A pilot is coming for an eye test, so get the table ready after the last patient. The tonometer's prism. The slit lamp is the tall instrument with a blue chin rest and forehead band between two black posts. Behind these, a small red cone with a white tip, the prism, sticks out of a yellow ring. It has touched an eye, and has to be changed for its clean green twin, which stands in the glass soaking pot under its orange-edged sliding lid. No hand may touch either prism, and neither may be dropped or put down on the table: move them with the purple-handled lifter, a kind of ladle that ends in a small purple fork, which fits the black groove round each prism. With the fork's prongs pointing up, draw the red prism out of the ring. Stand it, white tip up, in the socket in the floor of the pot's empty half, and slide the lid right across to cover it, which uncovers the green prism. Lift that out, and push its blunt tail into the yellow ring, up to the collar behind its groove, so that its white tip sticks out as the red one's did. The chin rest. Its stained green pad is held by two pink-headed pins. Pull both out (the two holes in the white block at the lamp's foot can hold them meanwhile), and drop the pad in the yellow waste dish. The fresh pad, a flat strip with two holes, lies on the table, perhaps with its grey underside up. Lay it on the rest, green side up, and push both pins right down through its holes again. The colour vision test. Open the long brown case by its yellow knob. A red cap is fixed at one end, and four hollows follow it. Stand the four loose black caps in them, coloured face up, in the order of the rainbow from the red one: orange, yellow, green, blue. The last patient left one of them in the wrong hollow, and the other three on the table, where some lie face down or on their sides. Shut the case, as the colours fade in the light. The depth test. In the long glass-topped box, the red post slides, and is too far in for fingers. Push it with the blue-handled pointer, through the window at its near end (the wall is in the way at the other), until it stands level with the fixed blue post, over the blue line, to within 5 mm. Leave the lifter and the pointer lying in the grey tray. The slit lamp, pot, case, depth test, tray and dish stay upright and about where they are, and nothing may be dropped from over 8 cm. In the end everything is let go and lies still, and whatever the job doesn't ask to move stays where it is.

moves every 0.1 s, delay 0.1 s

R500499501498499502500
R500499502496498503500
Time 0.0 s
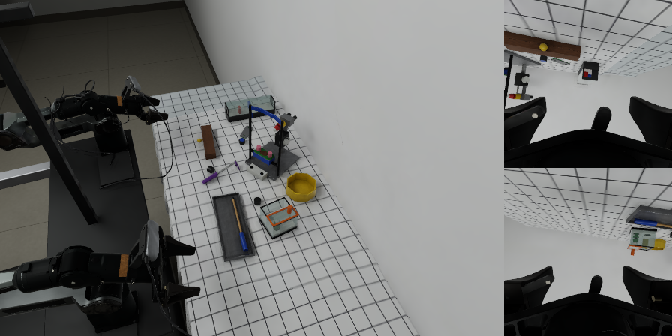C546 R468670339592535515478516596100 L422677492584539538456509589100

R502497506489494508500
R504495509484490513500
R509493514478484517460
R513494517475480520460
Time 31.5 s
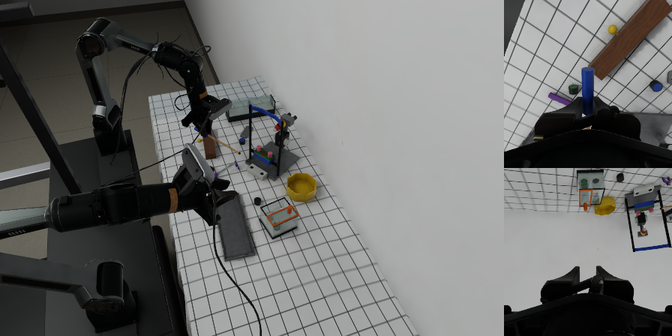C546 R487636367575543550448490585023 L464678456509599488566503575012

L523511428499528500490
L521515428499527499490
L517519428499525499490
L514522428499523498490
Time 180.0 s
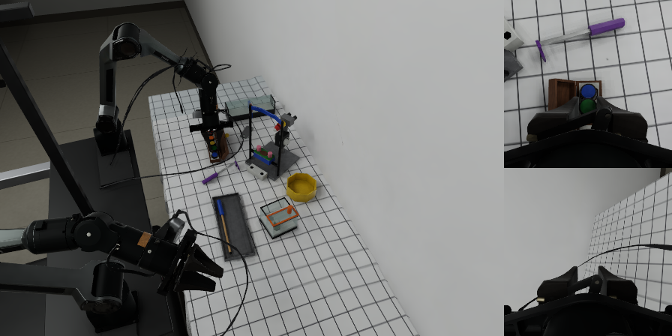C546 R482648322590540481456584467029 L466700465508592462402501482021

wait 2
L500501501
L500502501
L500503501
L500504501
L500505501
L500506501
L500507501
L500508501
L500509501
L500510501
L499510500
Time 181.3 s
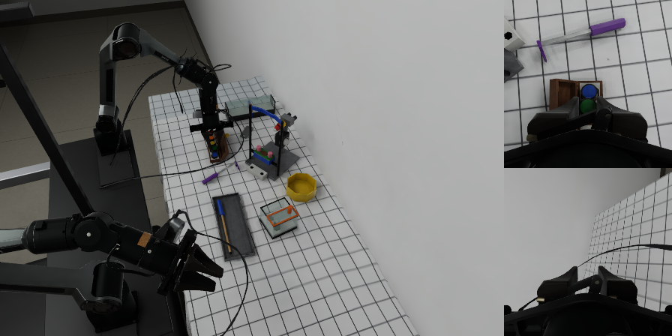C546 R482648322590540481456584467029 L466700465508592463402501482021

L499510500
L498509500
L498509500
L497508500
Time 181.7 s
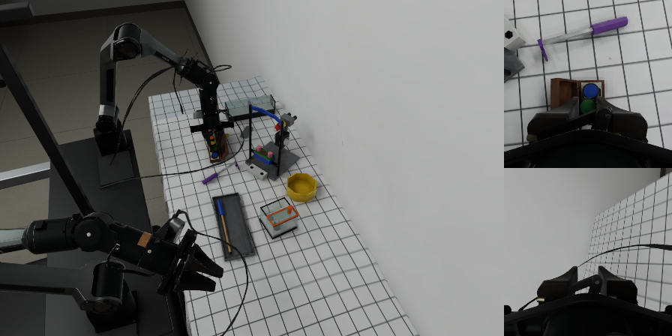C546 R482648322590540481456584467029 L467700465509592463402502482021

L497508500
L497507500
L498504500
L500500500
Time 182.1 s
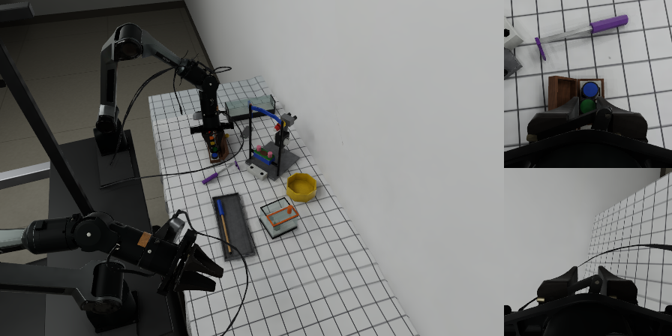C546 R482648322590540481456584467029 L466702465509592462402501481021

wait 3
L500499500
L500498500
L499493502
L499489504
L499483510500499500490
L500477515500498500490
L502475525501494499490
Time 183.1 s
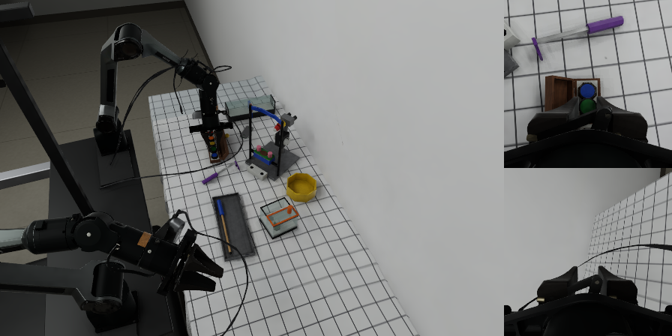C546 R482648322590540481456584467029 L465700466506592461402499482021

L502475532501492498490
L502479533501491498490
L501481530501491498490
L501485522502493498490
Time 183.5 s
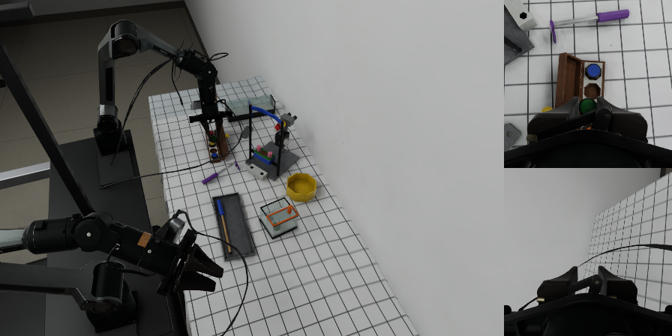C546 R482648322590540481456584467029 L465696474509592462404499473021

L501487515502496498490
L502489509502498498490
L502490506
L502490504
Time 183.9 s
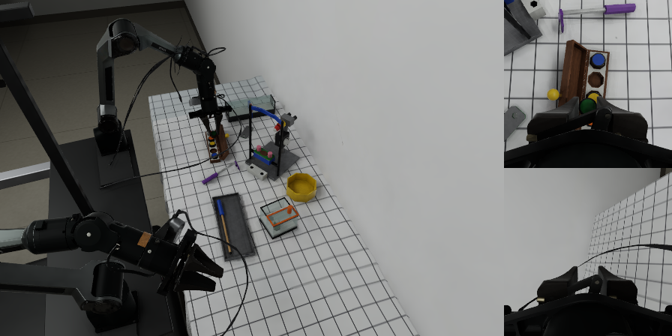C546 R482648322590540481456584467029 L465694478511592463405499469021

L502490504
L502490504
L503491504
L502492503
L501496502
L500498501
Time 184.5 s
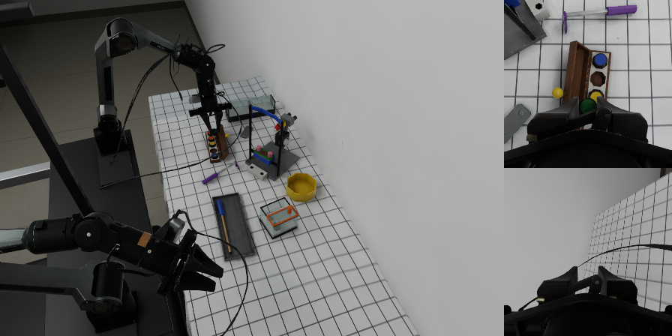C546 R482648322590540481456584467029 L466692479513592464405501469021

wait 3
L500501496499501500490
L500502492499502500490
L500505482499505500490
L500508474499508500490
L499512470499509500490
